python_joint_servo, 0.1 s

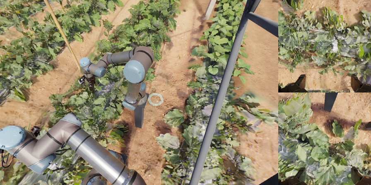R joints 81 -98 128 -122 -86 -31, 406 -209 933, 4 6 -100, -39 92 4, 88. L joints 73 -127 113 -102 -82 -16, 366 362 1214, 46 -1 -89, -1 100 -1, 88. Camera -215 348 1941, 17 -52 -83, -95 -32 0
right.servo_j([1.420, -1.714, 2.237, -2.121, -1.506, -0.535])
right.gripper.move(0.088)
left.servo_j([1.271, -2.208, 1.965, -1.772, -1.438, -0.278])
left.gripper.move(0.088)

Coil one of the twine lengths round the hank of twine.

right.servo_j([1.669, -1.524, 2.350, -2.301, -1.617, -0.464])
